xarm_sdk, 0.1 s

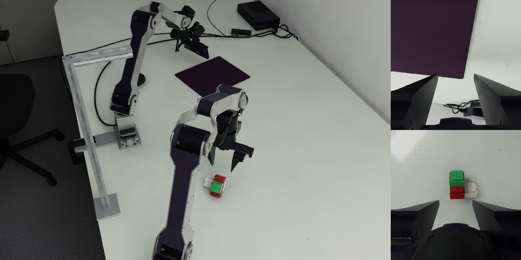R 231 -38 106, -6 -7 -100, -73 68 0, 57. L 409 628 53, 59 8 -81, -30 94 -13, 53. Camera -88 -726 955, 24 69 -68, 95 -32 0
right.set_servo_cartesian([230.7, -37.6, 105.6, -179.9, -5.2, -132.9])
right.set_gripper_position(552)
left.set_servo_cartesian([409.4, 627.8, 52.8, -170.9, 35.2, -156.9])
left.set_gripper_position(513)

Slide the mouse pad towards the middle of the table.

right.set_servo_cartesian([228.5, -38.2, 96.7, -179.8, -5.2, -132.6])
right.set_gripper_position(540)
left.set_servo_cartesian([408.6, 629.9, 41.1, -170.7, 35.4, -156.6])
left.set_gripper_position(506)
